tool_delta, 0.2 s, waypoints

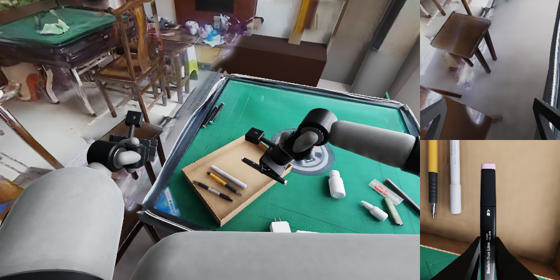R 161 528 388, -29 93 22, 61 0 79, 14. L -245 501 465, -13 66 74, 98 20 -1, 89. Base. Camera 605, -1 72 70, 100 1 0

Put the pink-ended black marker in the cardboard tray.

R527496510497500507486 L500500500 B500500500
